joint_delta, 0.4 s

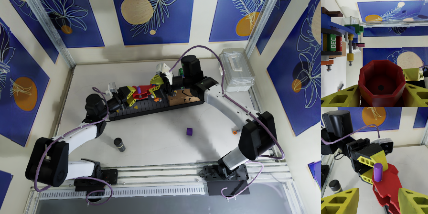R joints 31 85 72 -11 -51 -19, 297 18 318, 11 96 -27, 99 -12 -1, 40. L joints -15 72 27 45 40 -90, 317 105 250, 56 -83 0, 1 0 100, 40. Camera -196 -23 941, 53 1 -85, -3 -100 -3

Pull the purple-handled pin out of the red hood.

R534526511528535522499 L500500500499500500488
